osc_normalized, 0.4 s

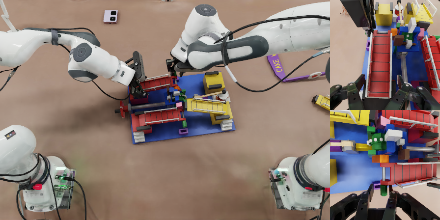R 425 -26 121, -11 23 -97, -15 96 25, 37. L 364 110 112, 8 -51 -85, -99 -16 1, 76. Camera -94 15 1027, 35 1 -94, 1 -100 -1

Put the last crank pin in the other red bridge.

[0.001, 0.000, -0.004, 0.000, 0.000, 0.000, 0.13, 0.003, 0.002, 0.003, 0.000, 0.000, 0.000, -0.78]
